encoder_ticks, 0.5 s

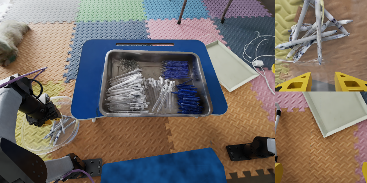R joints -12 77 99 -84 -6 -10, 273 -439 91, 47 2 -88, 1 -100 -1, 93. L joints 26 86 66 -77 2 0, 200 493 -113, -9 -8 -99, 44 -90 3, 24. Camera 20 170 474, 45 -8 -89, -9 -99 5
1912,2924,3171,1090,1976,1930,93,2344,3022,2795,1172,2067,2047,24

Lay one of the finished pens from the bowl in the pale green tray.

1912,2924,3171,1090,1976,1930,93,2350,3027,2763,1189,2054,2036,23
